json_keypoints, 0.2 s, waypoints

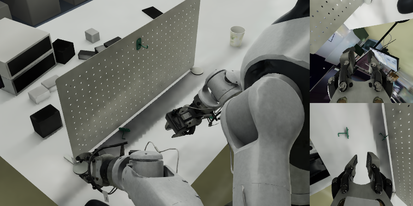R 325 64 104, 45 45 -77, 89 -28 35, 26. L 371 400 219, 85 4 -53, -45 58 -68, 33. Camera -142 739 989, 46 -58 -67, -78 -63 0
{"right": {"points": [271.6, 9.4, 196.2, 304.7, 70.2, 95.5, 346.1, 57.1, 111.8]}, "left": {"points": [269.6, 395.0, 282.5, 359.1, 415.0, 200.7, 383.1, 384.1, 236.7]}}

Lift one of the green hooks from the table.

{"right": {"points": [262.9, 57.6, 177.9, 287.9, 115.9, 73.5, 330.1, 109.9, 90.3]}, "left": {"points": [302.1, 383.3, 270.7, 393.3, 405.2, 191.4, 410.5, 362.9, 216.7]}}
